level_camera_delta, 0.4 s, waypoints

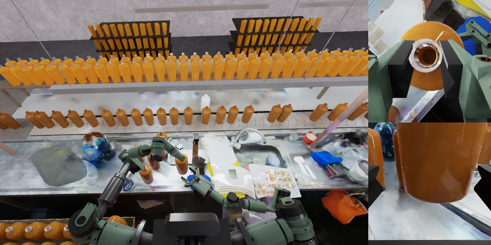R -20 1145 474, -77 3 63, 63 0 77, 75. L -46 981 514, 27 93 24, 67 0 -74, 22. Camera 1276, -2 78 62, 100 2 0

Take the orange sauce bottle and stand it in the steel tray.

R561492467498500499499 L493497603501498499478
